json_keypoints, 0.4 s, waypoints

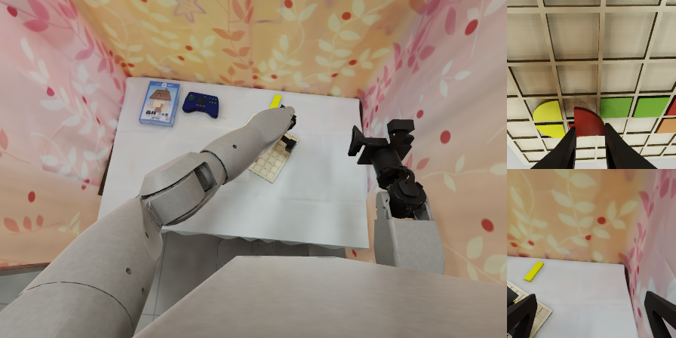R 442 -248 351, 92 -1 -38, -1 -100 0, 89. L 555 17 31, 10 24 -97, -85 52 5, 23. Base. Head 0 74. Camera 159 59 942, 28 0 -96, 1 -100 0
{"right": {"points": [331.4, -247.6, 396.6, 442.6, -193.8, 350.7, 442.0, -302.8, 350.9]}, "left": {"points": [543.1, -11.7, 147.0, 536.3, 28.7, 32.2, 573.1, 6.3, 30.2]}, "base": [0.0, 0.0, 0.000], "head": [0.000, 1.287]}

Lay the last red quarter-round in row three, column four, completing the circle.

{"right": {"points": [331.4, -247.5, 395.9, 442.9, -193.9, 350.3, 442.1, -302.9, 350.6]}, "left": {"points": [544.4, -11.8, 146.2, 538.9, 27.9, 31.3, 573.2, 7.0, 29.4]}, "base": [0.0, 0.0, -0.001], "head": [0.000, 1.274]}
